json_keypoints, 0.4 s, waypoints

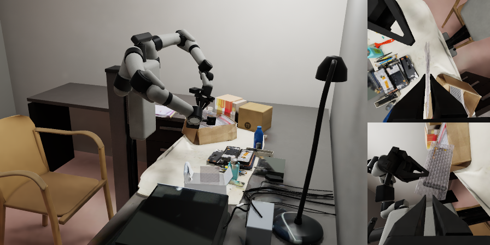R 282 -2 253, -31 94 -13, -8 -16 -98, 13. L 285 87 250, -20 -38 -90, -89 47 0, 9. Camera 832 -1654 846, -32 88 -34, 94 34 0
{"right": {"points": [319.5, -115.1, 267.8, 283.1, 0.5, 269.0, 280.5, -4.8, 236.1]}, "left": {"points": [309.2, 132.4, 358.1, 272.2, 93.8, 249.6, 298.2, 80.2, 249.6]}}

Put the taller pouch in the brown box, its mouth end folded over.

{"right": {"points": [319.3, -116.1, 267.9, 283.3, -0.3, 269.2, 280.7, -5.9, 235.4]}, "left": {"points": [310.9, 135.2, 364.3, 276.2, 88.1, 259.1, 294.0, 78.9, 259.3]}}
